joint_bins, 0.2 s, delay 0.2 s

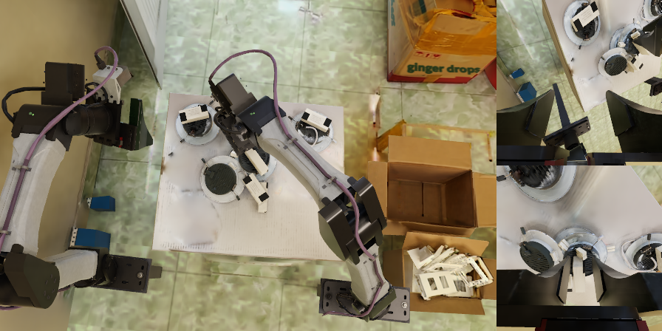R joints 44 124 107 -55 2 4, 336 8 90, 25 20 -95, 63 -78 0, 36. L joints 2 81 72 -56 25 6, 294 251 185, 39 -42 -82, -24 -91 35, 86. Camera 31 -28 1037, 25 3 -97, 11 -99 0

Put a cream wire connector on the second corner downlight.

128 129 127 130 128 128 104 128 128 128 128 128 128 255
